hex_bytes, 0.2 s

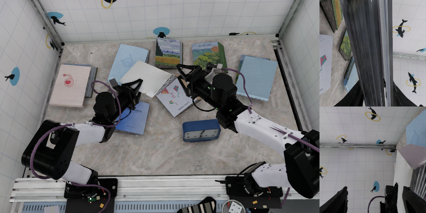R 37 677 511, -69 7 73, 8 100 -2, 61. L -118 766 529, 60 7 80, -5 -99 12, 25. Camera 943, -5 87 49, 100 5 0

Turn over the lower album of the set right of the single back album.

A2294D8567C29F984975C8058067FA7FF7EC7F7FFF
